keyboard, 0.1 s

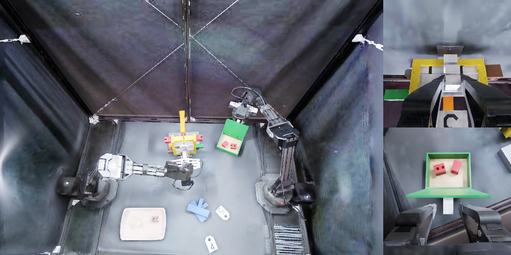R 266 1117 607, -17 89 -43, -92 2 39, 37. L -37 1160 416, -3 78 63, -100 0 -6, 18. Camera 1236, 0 89 45, 100 0 0

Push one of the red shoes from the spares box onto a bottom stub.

L> x9
